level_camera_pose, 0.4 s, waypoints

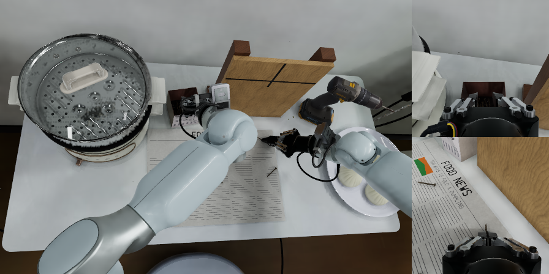R 356 852 314, -55 77 32, 50 -1 87, 5. L 86 749 393, -24 74 63, 95 5 30, 29. Camera 864, 17 92 34, 98 -18 0
R589713329445577532550499587005 L522687348476574563595505530029

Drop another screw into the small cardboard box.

R588707328445575536553499585000 L523680346483573566598507518029
